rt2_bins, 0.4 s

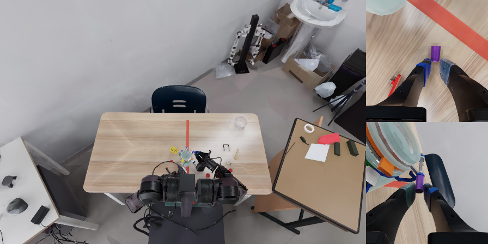R 314 -51 105, 65 75 -10, 42 -25 87, 10. L 176 53 14, 34 -36 -87, -81 -59 -7, 11. Camera -195 22 1337, 51 1 -86, 2 -100 0

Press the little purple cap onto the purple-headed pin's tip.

0 128 128 128 128 128 128 255 129 130 139 127 128 127 255
